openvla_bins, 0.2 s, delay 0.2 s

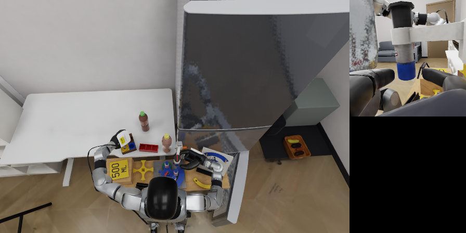R 29 273 1147, -92 26 -30, -39 -74 55, 42, tips -19 94 191, -20 150 198, -18 100 111, -38 101 107, -57 105 101. L -362 154 1284, -30 11 95, 82 -47 32, 48, tips 10 91 194, 11 154 198, 12 102 112, 31 108 109, 50 113 101. Camera 1278, 2 -53 -85

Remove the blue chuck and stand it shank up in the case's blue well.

124 130 126 128 128 128 125 128 128 128 128 128 128 128 128 128 128 128 128 128 128 128 128 128 128 128 128 128 120 128 128 128 128 128 128 128 128 128 128 128 128 128 128 128
